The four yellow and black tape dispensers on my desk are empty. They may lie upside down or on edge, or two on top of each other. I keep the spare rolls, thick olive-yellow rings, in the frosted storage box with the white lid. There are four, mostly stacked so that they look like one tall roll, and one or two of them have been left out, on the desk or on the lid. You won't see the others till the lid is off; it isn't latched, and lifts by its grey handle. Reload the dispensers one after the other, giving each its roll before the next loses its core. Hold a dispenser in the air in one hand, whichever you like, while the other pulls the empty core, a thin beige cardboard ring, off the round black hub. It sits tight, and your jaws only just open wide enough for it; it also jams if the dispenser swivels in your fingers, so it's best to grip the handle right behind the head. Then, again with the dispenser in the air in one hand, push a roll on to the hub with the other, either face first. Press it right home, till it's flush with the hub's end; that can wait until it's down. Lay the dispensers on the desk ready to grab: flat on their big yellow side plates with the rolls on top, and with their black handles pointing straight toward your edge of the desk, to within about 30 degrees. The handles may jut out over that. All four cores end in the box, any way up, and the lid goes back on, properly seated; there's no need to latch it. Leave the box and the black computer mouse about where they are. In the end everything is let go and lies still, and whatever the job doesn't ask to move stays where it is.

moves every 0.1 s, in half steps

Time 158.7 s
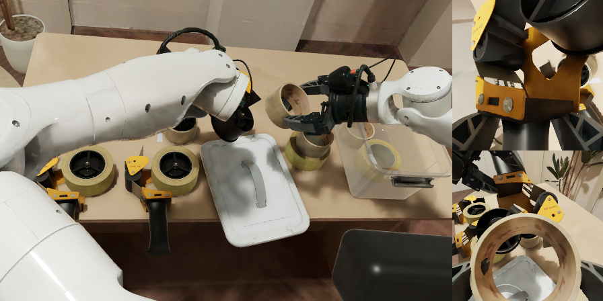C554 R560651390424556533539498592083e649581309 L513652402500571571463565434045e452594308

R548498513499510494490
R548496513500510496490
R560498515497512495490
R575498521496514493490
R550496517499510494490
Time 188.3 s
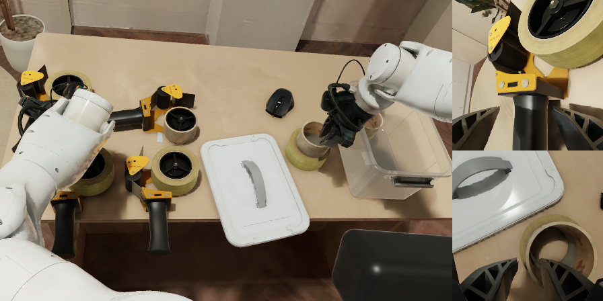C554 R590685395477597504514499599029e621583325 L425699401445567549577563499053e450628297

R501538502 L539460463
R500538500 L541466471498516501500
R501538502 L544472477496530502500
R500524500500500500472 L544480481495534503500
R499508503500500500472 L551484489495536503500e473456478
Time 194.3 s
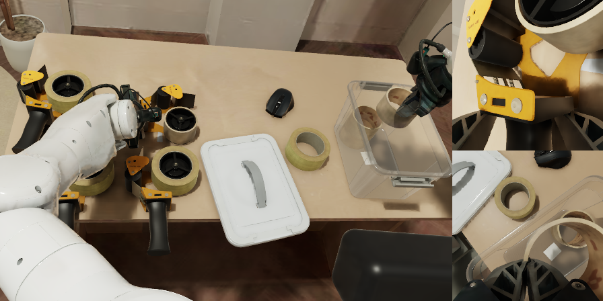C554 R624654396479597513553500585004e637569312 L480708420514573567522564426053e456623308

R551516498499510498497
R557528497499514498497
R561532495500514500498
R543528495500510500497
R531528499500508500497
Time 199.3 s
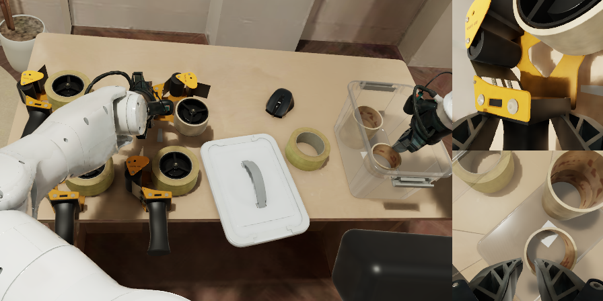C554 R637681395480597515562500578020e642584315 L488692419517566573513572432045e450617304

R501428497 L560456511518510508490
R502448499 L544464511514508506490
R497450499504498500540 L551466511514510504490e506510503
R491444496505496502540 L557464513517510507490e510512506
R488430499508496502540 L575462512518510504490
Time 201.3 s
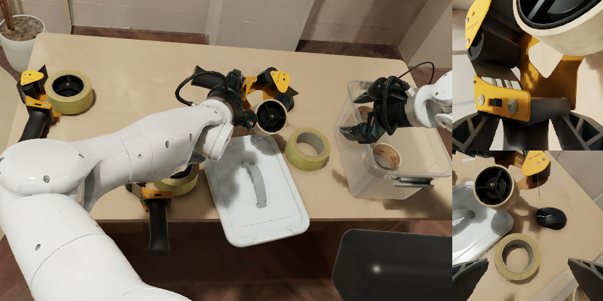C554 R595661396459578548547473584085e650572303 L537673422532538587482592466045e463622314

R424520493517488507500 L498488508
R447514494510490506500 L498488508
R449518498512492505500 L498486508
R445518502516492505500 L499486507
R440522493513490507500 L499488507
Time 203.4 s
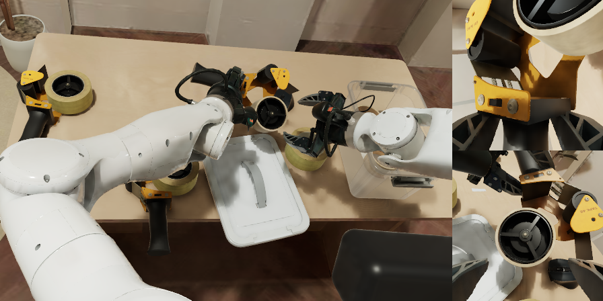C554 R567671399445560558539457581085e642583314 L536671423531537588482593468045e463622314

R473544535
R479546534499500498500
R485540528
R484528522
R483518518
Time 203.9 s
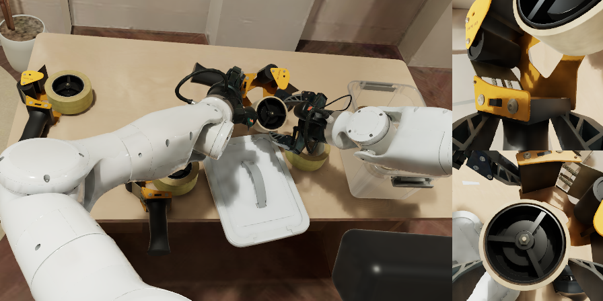C554 R562680406446561558539456581085e634589321 L536671423531537588482593468045e463622314

R482514514
R488510511
R489504506
R487498505
R486496503
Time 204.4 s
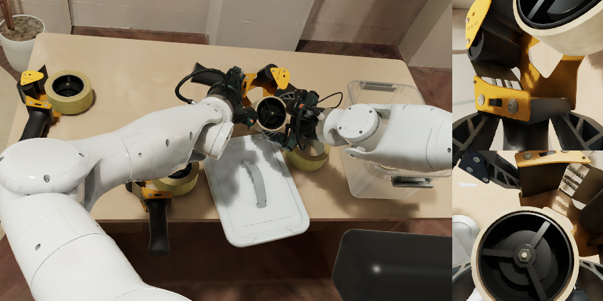C554 R558681409446561558539456581085e631591323 L536671423531537588482593468045e463622314

R487496505
R487496505
R492498502
R498500501500500500460
R502502499500500500460
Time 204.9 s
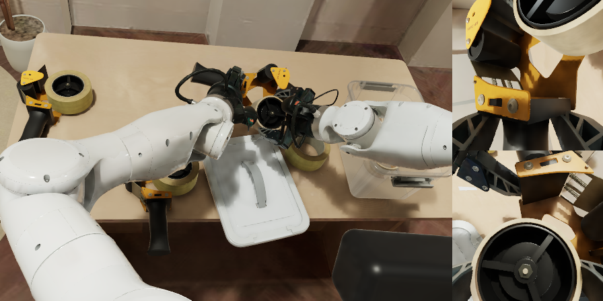C554 R556681409446561558539456581084e629591324 L536671423531537588482593468045e463622314

R502502499500500500460
R502502499500500500460
R500502500500500500460
hold
R499498494498506496490
R498494488497512495490
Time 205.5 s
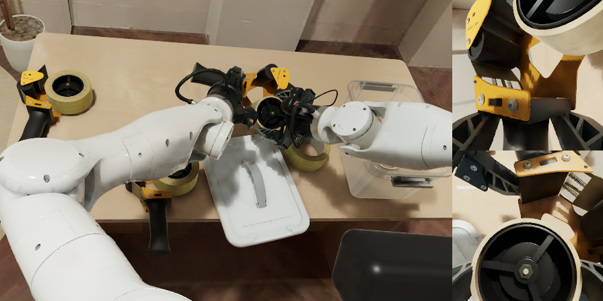C554 R556680409449561560541456580084e630590324 L537671423532537588482593468045e463622314

R495490482497514495490
R491488480497514495490
R493474474498508496490
R495460469499504498490
R497450470
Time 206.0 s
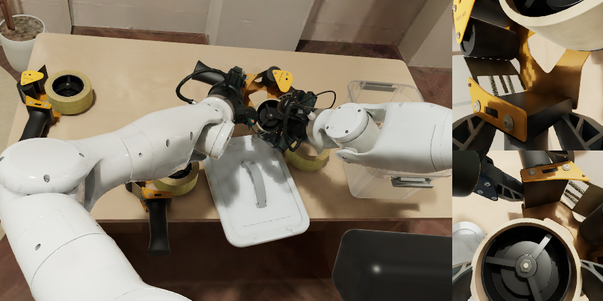C554 R556675403456565563546456577084e631585322 L537671423532536587482593468045e463622314

R499446473
R501444477 L496504500
R503444476 L496504500
R501466486
R499488494 L504500498
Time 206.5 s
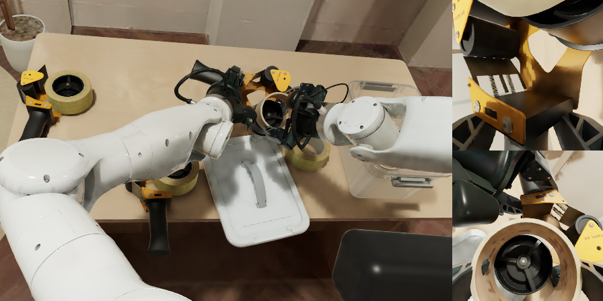C554 R556665398456564563546456577084e636578317 L536671424531537588482593468045e463622314

L505500497
L505500497
L505500497
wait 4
R504500503495502496490
R509500504492506489490
R507504510493504490490
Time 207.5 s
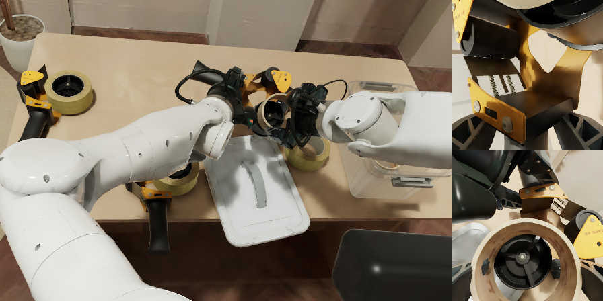C554 R557666398461569561546457577084e635577318 L536671423531537588482593468045e463622314

R505510513494502494490
R508514516498498496490
R507512512501492502490
R510510510502490504490
R513510511502490504490
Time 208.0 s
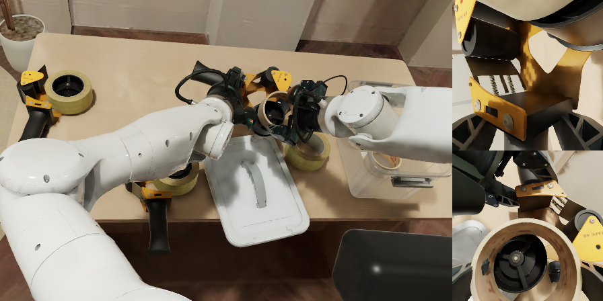C554 R559667401458569559542457580084e634578318 L536671423531537588482593468045e463622314

R510510510501490502490
R511510512501492502490
R511508512502490504490
R513510511502490504490
R513510511501492502490
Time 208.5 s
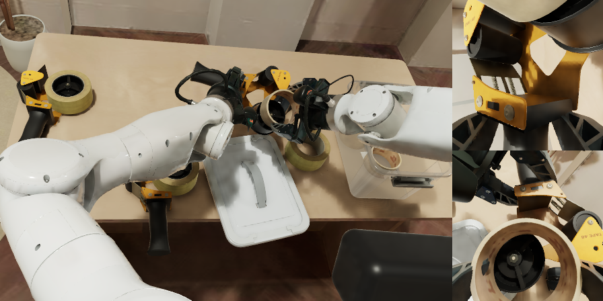C554 R560668403450566556536457583084e635580318 L536671423531537588482593468045e463622314

R510510510499490503490
R508508507499494503490
R507506505
R502504499
hold
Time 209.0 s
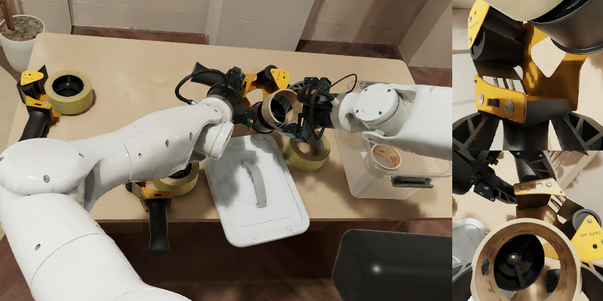C554 R561669405448566554534457584084e636580318 L536672423531537588482593468045e463622314

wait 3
R512478489
R524452476
R554434478494502497490
R579436478487502493490
R585450493488504495490
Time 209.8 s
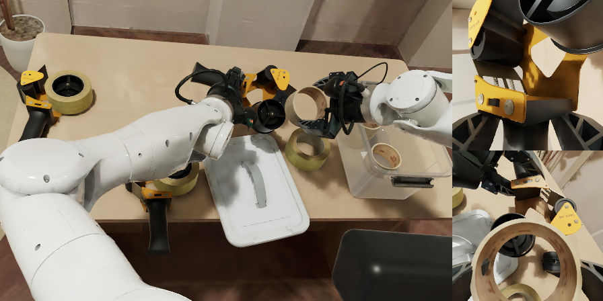C554 R574659399450571550533462586084e644574310 L536672423531537588482593468045e463622314

R574466499491504496490
R573476502491504496490
R552480504495504496490
R553484506495504496490
R560488502491502496490
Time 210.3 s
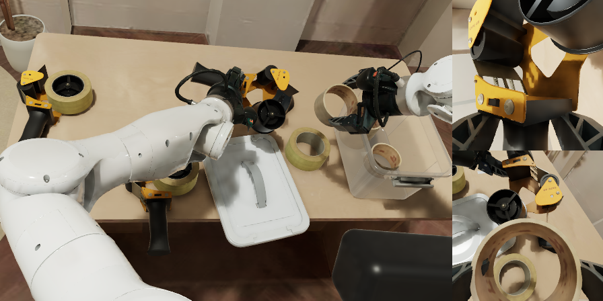C554 R589655399454576545534468588084e648571305 L536672423531537588482593468045e463622314

R577484509491504496490
R553486506495502498490
R554488508496504497490
R562492506493502495490
R575490510491504496490
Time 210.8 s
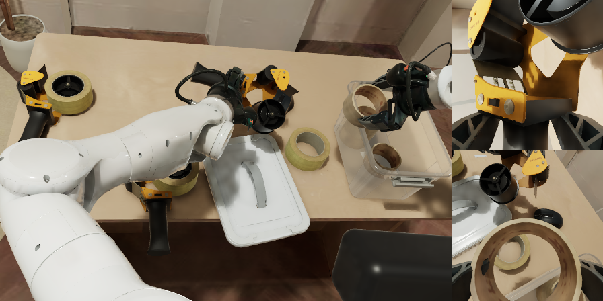C554 R605653399458581540535474590084e650571303 L536672423531537588482593468045e463622314

R554490508494504497490
R554496508494504497490
R564500505491502496490
R577500509493504495490
R551500507495502496490
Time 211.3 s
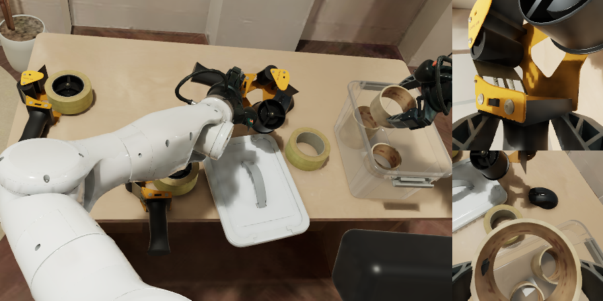C554 R621653401462585536536479591084e650572304 L536672423531537588482593468045e463622314

R551506507494502497490
R560512507491502496490
R575514510491504496490
R551508507494502497490
R540526506494504497490
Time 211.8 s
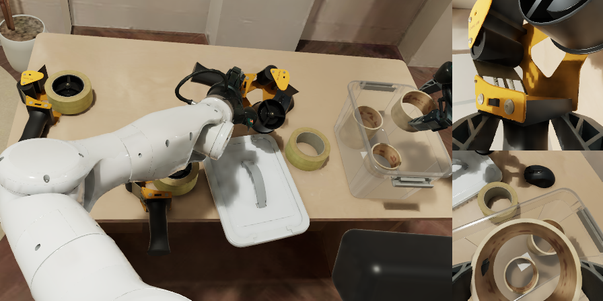C554 R635656402465589530538484591084e648577308 L536672423531537588482593468045e463622314

R537548505492502498490
R540560503491502496490
R524564503
R504566503
R496572502
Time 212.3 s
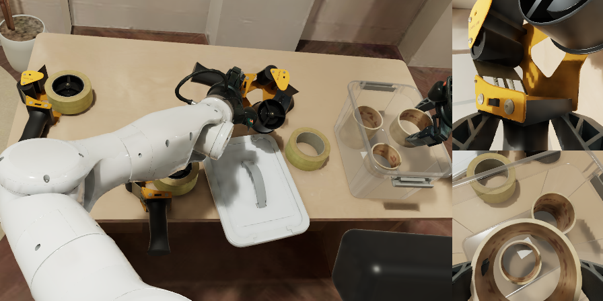C554 R641672402467591526538487591084e646586313 L536671423531537588482593468045e463622314

R496548502
R496544502
R496542505
R496546500
R496534502
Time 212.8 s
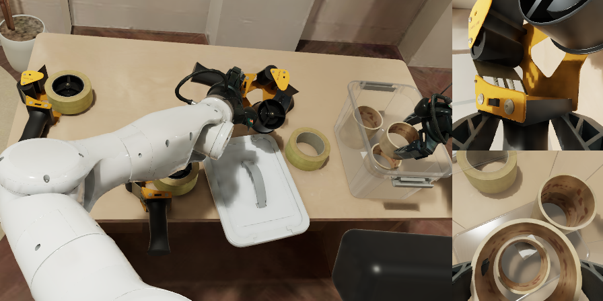C554 R641684402467591526538487592084e644593316 L536671423531537588482593468045e463622314

R497520504
R497516504
R497514504
R496514502
R496512505
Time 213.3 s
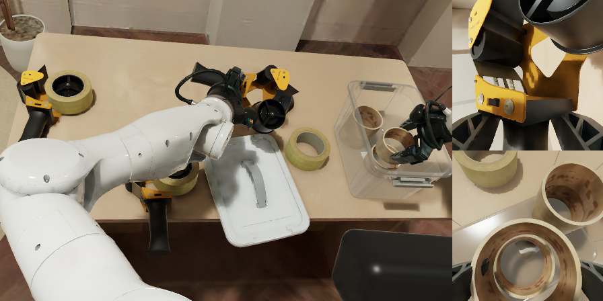C554 R641689402468591526538487592084e643596316 L536671423531537588482593468045e463622314

R496512505
R496512505
R497510504
R497504504501500502514
R497500504
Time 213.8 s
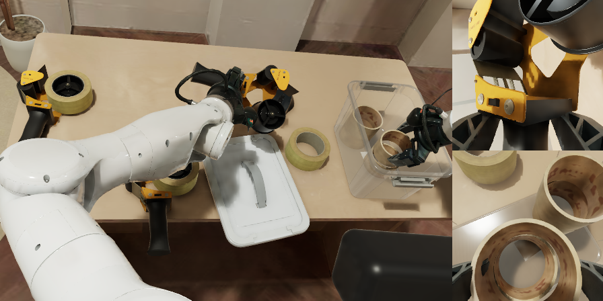C554 R642692402467591526538487591084e643599317 L536671423531537588482593468045e463622314

R496496505
R495496503
R495496503
R496498502
R496498502
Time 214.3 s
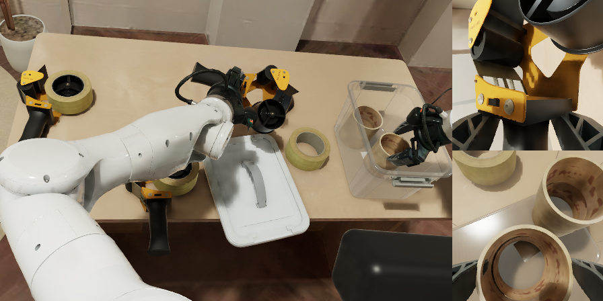C554 R641692402467591526538487591085e643598317 L536671423531537588482593468045e463622314

hold
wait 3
R499470498 L484500500
R496440497 L470500498
R500452500 L470500500
R502454499 L477500499
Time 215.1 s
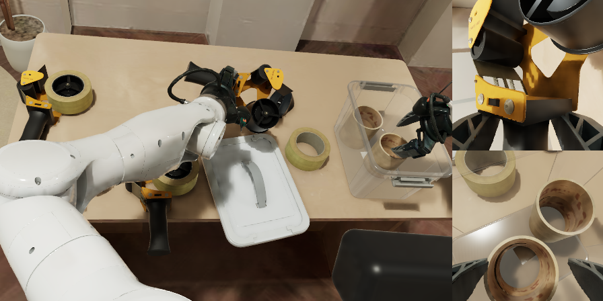C554 R640683402466590526538487592085e644592315 L533671423532537588482593468045e461621312

R504444495 L480500497
R505422504 L471500497
R503450501 L477502499
R500450500499500498460 L490502498
R497442495496498497460 L496502500
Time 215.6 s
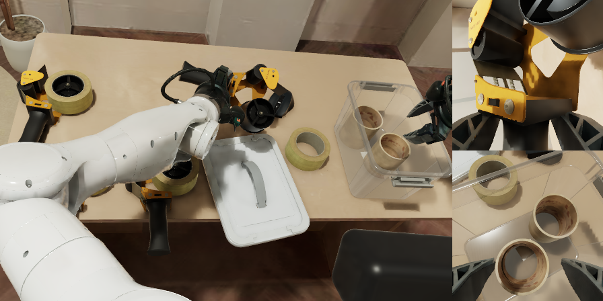C554 R640668402467591525538488592062e645585313 L530671422532536588482593468045e459621311

R495424503501496497469 L496502500
R496450500501498497488 L496502500
R470470495498496496500 L496502500
R446480488494494497500 L496502500
R431474489494492497500
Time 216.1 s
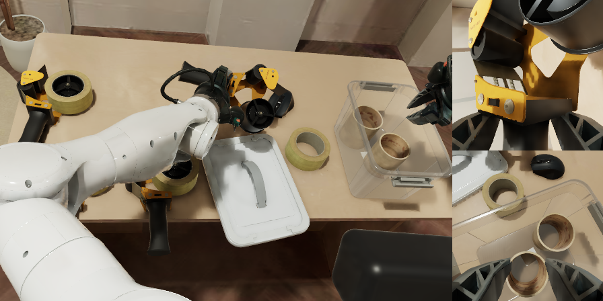C554 R632658401468592522534490593041e643577312 L529671422532537588482593468045e459621311

R460484494498494496500
R458502493498494496500
R445516491495494496500
R427520487494492497500
R451510492496496497500
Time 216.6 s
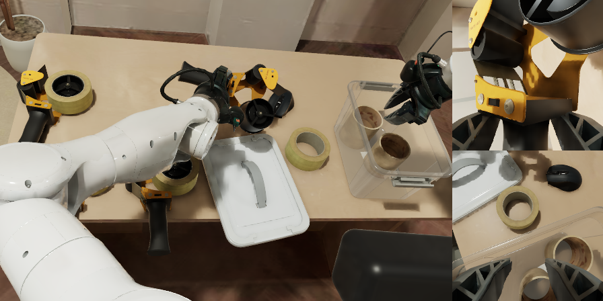C554 R619659399470594517529492595041e639574313 L529671422531537588482593468045e459621311

R455518492496496497500
R446528492498494496500
R432536487495490496500
R455526488495494498500
R460530492496496497500
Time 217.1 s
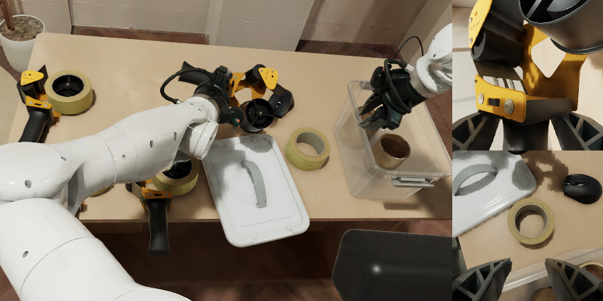C554 R607665397471595513524494597041e634574317 L529671422531537588482593468045e459621311

R455542492495496496500
R439550487494492497500
R461536491496494497500
R469540494496494497500
R469548494496496497500
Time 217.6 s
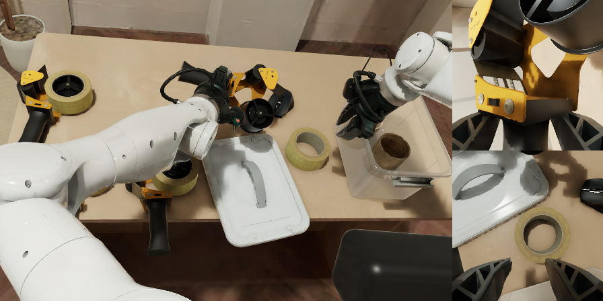C554 R596675395473596508519497598041e629578321 L529671422531537588482593468045e459621311

R467550493496494497500
R477540494496496497500
R486524499
R493522499499498498500
R496522502
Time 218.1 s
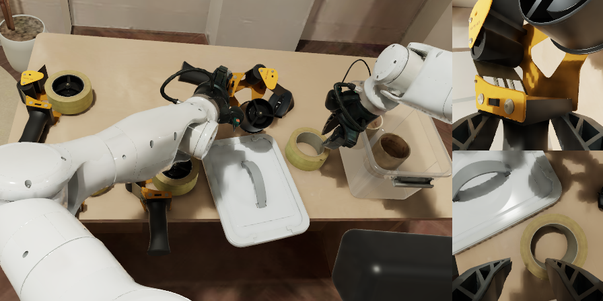C554 R591683394475597505516499599041e624583324 L529671422531537588482593468045e459621311

R496524500499498498500
R498518501
R497516499
R497516499499498498500
R497516499
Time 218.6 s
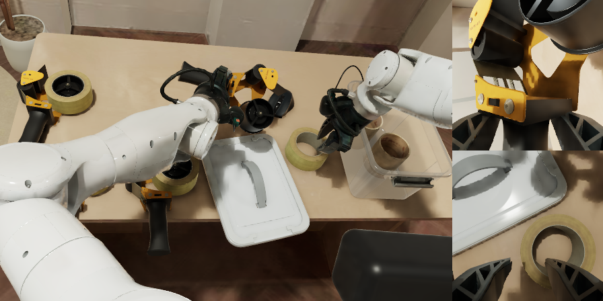C554 R590687394475597504515500599041e623585325 L529671422531537588482593468045e459621311

R497516499
R500510500
R501504502
hold
hold
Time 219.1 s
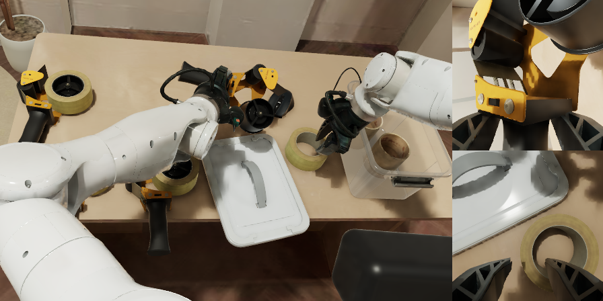C554 R590689394476597504515500599041e622587326 L529671422531537588482593468045e459621311

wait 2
R500520500
R499540498499498498500
R500548496
R500538500
R503530501
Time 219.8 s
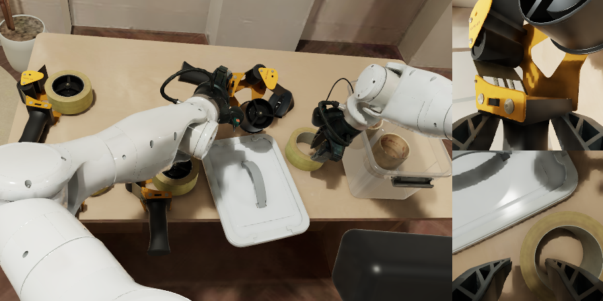C554 R589697394476597503514500599041e620592327 L529671422531537588482593468045e459621311

R503524501
R503520501
R503518501
R503516501
R500516500
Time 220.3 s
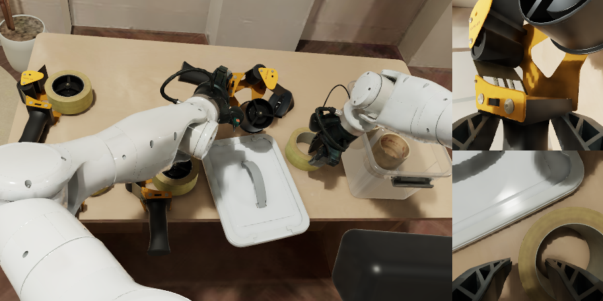C554 R589702394476597503514500599041e619596328 L529671422531537588482593468045e459621311

R501516502
R502512499
R503506501502500499460
R503502501502500499460
R502502499500500500474
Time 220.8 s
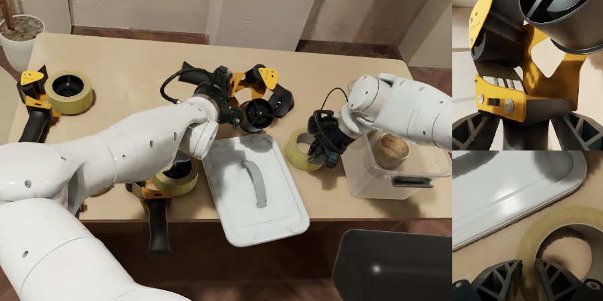C554 R589704394476597504514499599017e619596328 L529671422531537588482593468045e459621311

R502500499500500500484
R502500499500500500484
R502500499500500500484
R502472499
R500444500
R491410505511500508490
R482396500522498516490
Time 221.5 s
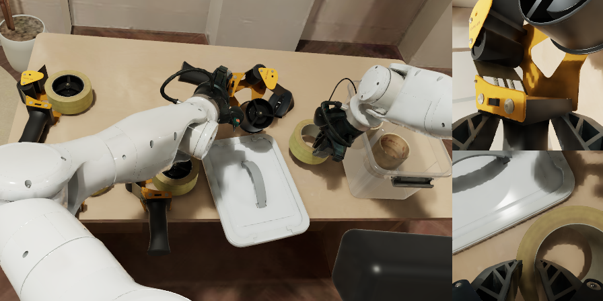C554 R589692394473596508514495599017e624588325 L529671422531537588482593468045e459621311

R466390491526496520490
R449392484526494520490
R432402479526494520490
R423408480529494521490
R423438482523494517490
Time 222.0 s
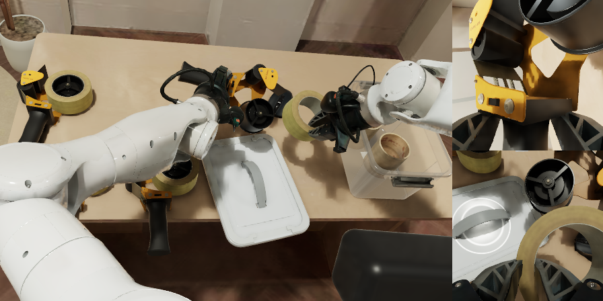C554 R576669390458586529513474596017e637572314 L529671422531537588482593468045e459621311

R433464488516494514490
R446480492513496511490
R457482496512498510490
R470486498507498505490
R475494500505498504490
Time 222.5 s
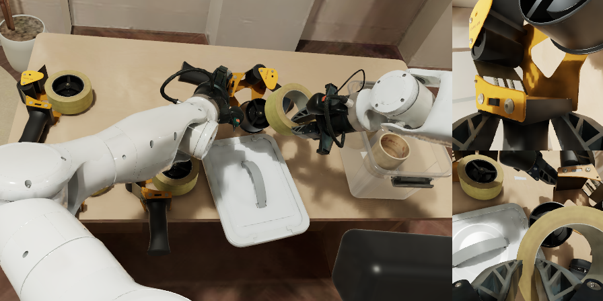C554 R565665388451579536513466593017e638572313 L529671422531537588482593468045e459621311

R478500505507500505490
R478504501506500506490
R479504500
R481502503504498503490
R482500505506498503490
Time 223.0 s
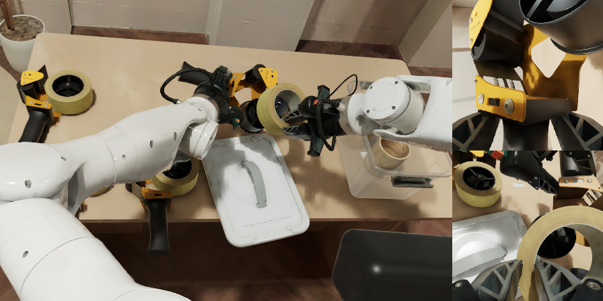C554 R561667389448576538513463592017e637573314 L529671422531537588482593468045e459621311

R484502504506500503490
R485502501
R491498500
R494496501
R496494502
R496494502
R496496502
R497494504
R497496504
R499496503
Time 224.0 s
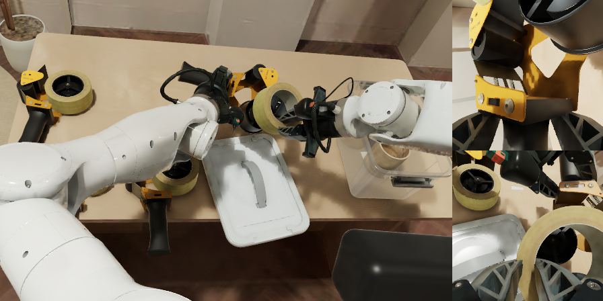C554 R559667389447575540514461591017e636574315 L529671422531537588482593468045e459621311

R499498503
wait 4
R489508501
R479516502501500502490
R470522500
R473524501
R475520500
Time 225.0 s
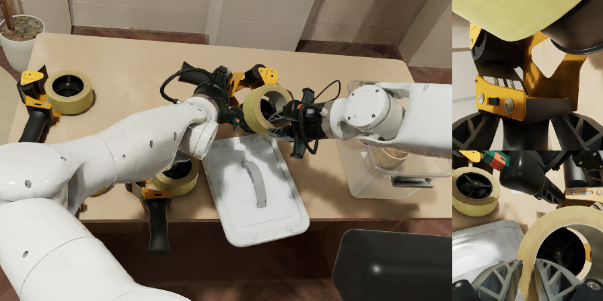C554 R553670390446574540514461591017e633576318 L529671422531537588482593468045e459621311

R480516501
R487518505
R494522510
R496522509502504492490
R494518506505510484490
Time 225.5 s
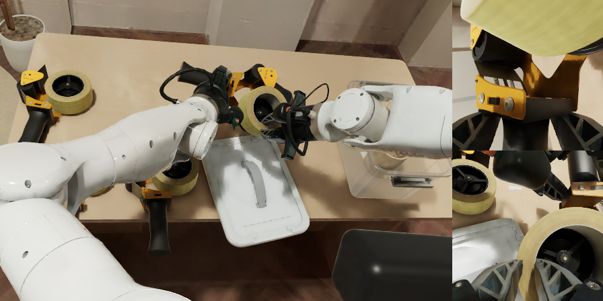C554 R551675392451576543515459590017e629579321 L529671422531537588482593468045e459621311

R498516508505502488490
R505516513507490496490
R515518519506488499490
R514518518505490497490
R513516516504494498490
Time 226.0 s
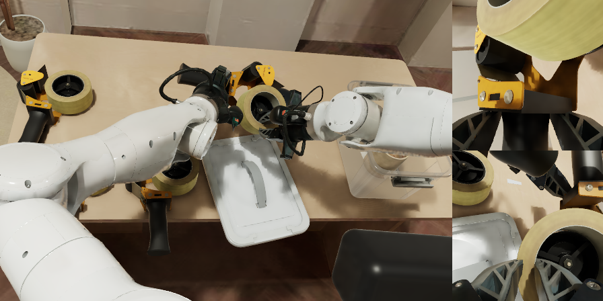C554 R551678395450575543508454588017e626580323 L528671423531537588482593468045e459621311

R511516512
R507516510
R505518509501498497490
R504520507
R503520505
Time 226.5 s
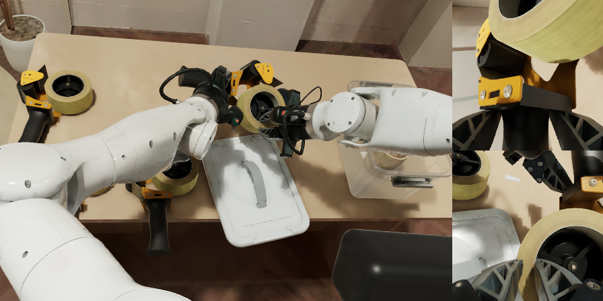C554 R551680398449574544506453588017e625583324 L529672422531537588482593468044e459621311

R502514504
R503508501
R504506498
R504506498
R504506498
R504506498
R504506498
R504504498
R504504498
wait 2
R502502499500500500518
R502502499500500500518
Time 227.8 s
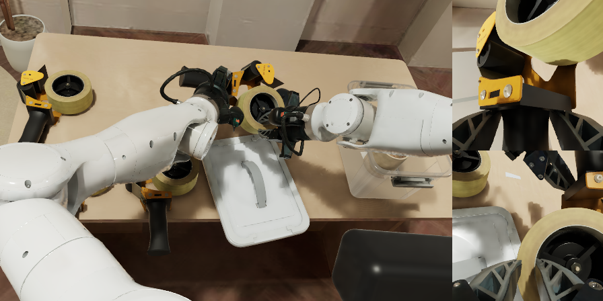C554 R552682398450575543506453588025e625584324 L529672422531537588482593468044e459621311

R500500500500500500515
R500494504
R498494505
R500494504
R500494504
R499496503
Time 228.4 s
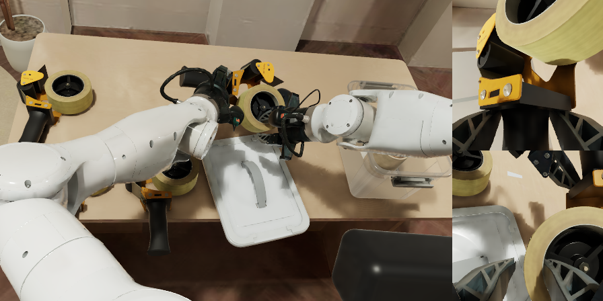C554 R552682398450575543506453588034e625583324 L529671422531536588482593468044e459621311

hold
R505476493
R511456483
R513454500496498500540
R508466516491496500540
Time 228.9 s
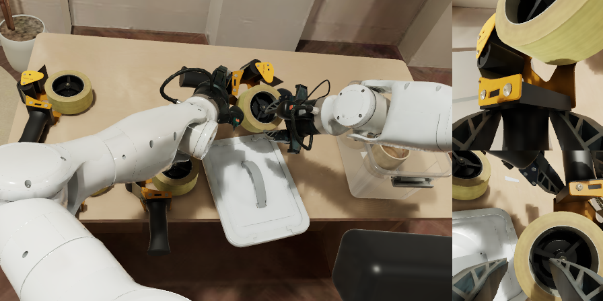C554 R554675398450575542506454589058e627579322 L529671422531537588482593468044e459621311

R509468538494498501538
R507472539493498499518
R501498527495498498507
R492522515
R488538504494498501500
